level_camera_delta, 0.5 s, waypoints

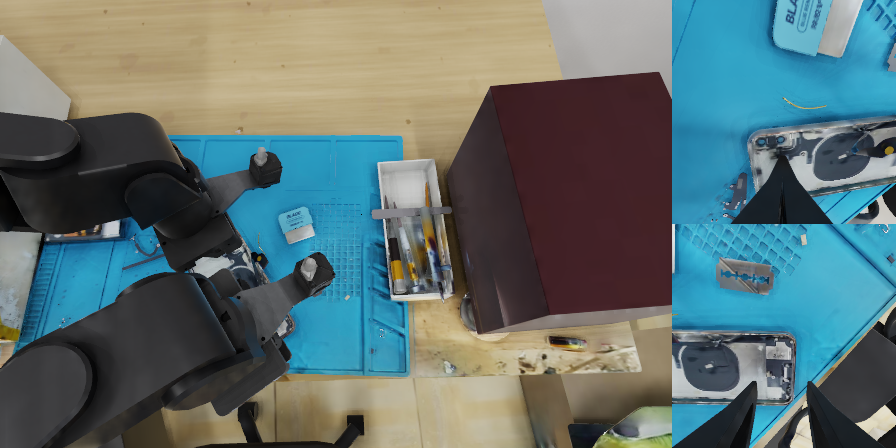R -98 420 26, 8 99 6, 57 0 -82, 38. L -157 442 128, 6 99 -14, 53 -15 -84, 0. Camera 459, -4 94 34, 100 4 0

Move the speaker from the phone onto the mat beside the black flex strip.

R494509510500500500501 L494508501501499502500
